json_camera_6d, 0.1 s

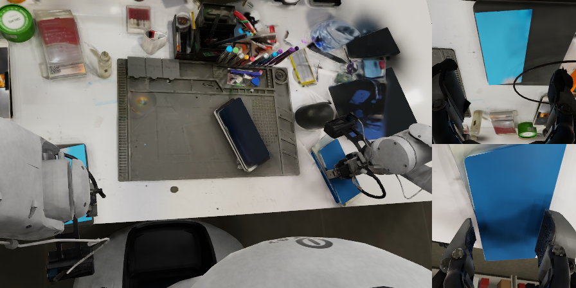R 321 67 967, -27 22 94, 88 -33 33, 68. L -277 109 675, -28 22 94, -95 9 -30, 89. Camera 856, 28 -22 -93
{"right": {"position": [0.321, 0.067, 0.967], "rotation": [-0.383, -0.918, 0.104, 0.883, -0.331, 0.334], "gripper": 0.068}, "left": {"position": [-0.277, 0.109, 0.675], "rotation": [0.150, 0.971, -0.185, -0.949, 0.089, -0.301], "gripper": 0.089}}

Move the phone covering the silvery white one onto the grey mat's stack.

{"right": {"position": [0.319, 0.069, 0.967], "rotation": [-0.385, -0.917, 0.109, 0.881, -0.329, 0.339], "gripper": 0.052}, "left": {"position": [-0.277, 0.109, 0.675], "rotation": [0.149, 0.971, -0.185, -0.949, 0.089, -0.301], "gripper": 0.090}}
